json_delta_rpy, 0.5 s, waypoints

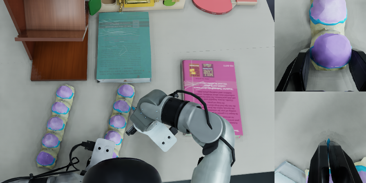R 303 -79 28, 23 -14 -96, -65 71 -26, 3. L 214 33 12, 62 -19 -76, -30 -95 0, 45. Camera 17 -2 854, 42 -5 -91, -3 -100 5

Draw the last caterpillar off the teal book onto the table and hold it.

{"right": {"position": {"x": 12.7, "y": 3.5, "z": -1.3}, "rotation": {"roll": -7.3, "pitch": 0.8, "yaw": 12.4}, "grip": 0.00}, "left": {"position": {"x": -2.6, "y": 0.9, "z": -1.9}, "rotation": {"roll": 0.6, "pitch": 0.9, "yaw": 0.1}, "grip": 0.48}}
